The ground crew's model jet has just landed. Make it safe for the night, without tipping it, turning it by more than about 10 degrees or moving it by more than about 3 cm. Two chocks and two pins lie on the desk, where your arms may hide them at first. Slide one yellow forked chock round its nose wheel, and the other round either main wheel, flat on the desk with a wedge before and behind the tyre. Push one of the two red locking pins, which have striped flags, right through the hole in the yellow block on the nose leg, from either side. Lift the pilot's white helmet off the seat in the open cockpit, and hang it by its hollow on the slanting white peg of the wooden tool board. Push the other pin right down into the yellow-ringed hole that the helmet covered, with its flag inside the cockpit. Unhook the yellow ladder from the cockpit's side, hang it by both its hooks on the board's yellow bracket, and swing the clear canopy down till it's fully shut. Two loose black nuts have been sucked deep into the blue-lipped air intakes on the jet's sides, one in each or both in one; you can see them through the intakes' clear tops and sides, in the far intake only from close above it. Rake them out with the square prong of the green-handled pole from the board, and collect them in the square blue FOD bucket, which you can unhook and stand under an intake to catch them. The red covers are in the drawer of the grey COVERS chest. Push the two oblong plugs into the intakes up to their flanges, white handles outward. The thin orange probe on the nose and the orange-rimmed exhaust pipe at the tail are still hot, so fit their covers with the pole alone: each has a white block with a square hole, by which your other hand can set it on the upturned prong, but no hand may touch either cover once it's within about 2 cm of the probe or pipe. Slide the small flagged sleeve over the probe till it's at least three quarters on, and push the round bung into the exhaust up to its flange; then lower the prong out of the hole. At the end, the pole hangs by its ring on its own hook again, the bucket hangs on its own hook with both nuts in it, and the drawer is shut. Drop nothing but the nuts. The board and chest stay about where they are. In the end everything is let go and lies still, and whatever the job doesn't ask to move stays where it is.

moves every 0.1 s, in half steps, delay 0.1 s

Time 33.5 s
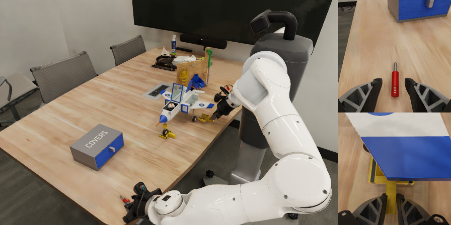C534 R558680496449583524550505587011e628597543 L465675368441558557570500572030e569594324

R488504491502496499490
R488508496503496498490
R486508497503498498490
R486506497503500498490
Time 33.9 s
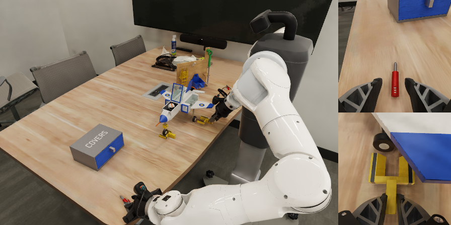C534 R557681493450583524548503588011e624600542 L465675368441558557570500572030e569594324

R486504497503498498490
R488504496503498498490
R487504498
R491502501
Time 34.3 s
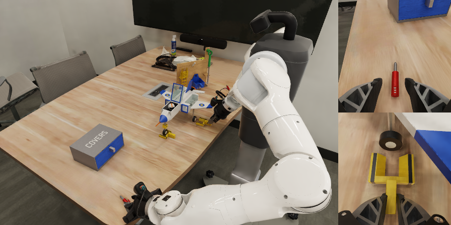C534 R555682491452584524547501588012e620603541 L465675368441558557570500572030e569594324

R496500505
R496500505
R496500505
R496498505
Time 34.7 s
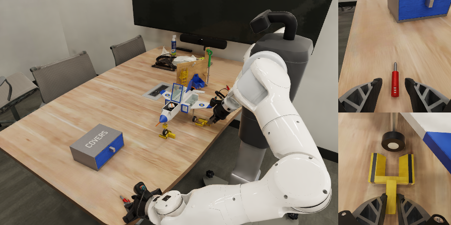C534 R554683491452584525547501588012e619603541 L465675368441558557570500572030e569594324

R498498504
Re508504498
hold
hold
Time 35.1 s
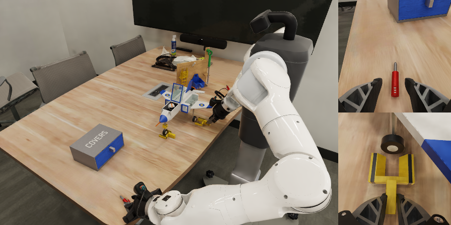C534 R554682491452584525547500588012e619604541 L465675368441558557570500572030e569594324

hold
hold
R495506503
R489510505501500497490
R483508506501506497490
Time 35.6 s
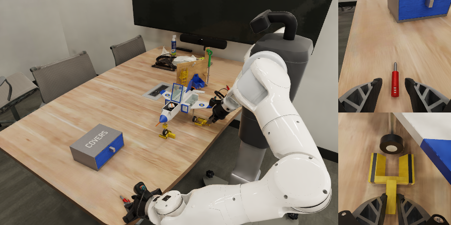C534 R553683492452584525547500588012e619604541 L465675368441558557570500572030e569594324

R475500506500510500490
R476500507501510502490
R479500508501508502490
R484500505500508500490
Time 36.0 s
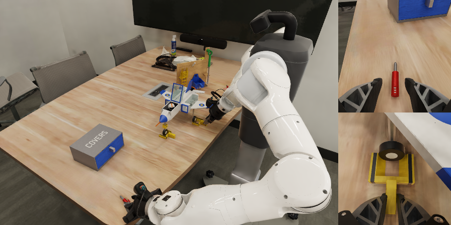C534 R549684493454584528552500585012e616606540 L465675368441558557570500572030e569594324

R484500505500508500490
R483500506500508500490
R483500506500508500490
R489500505
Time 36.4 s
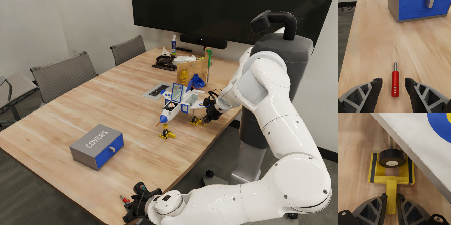C534 R547684493456585530557500582012e613607539 L465675368441558557570500572030e569594324

R493500504501502502520
R493500504501500502520
R495500503501500502515
R495500503
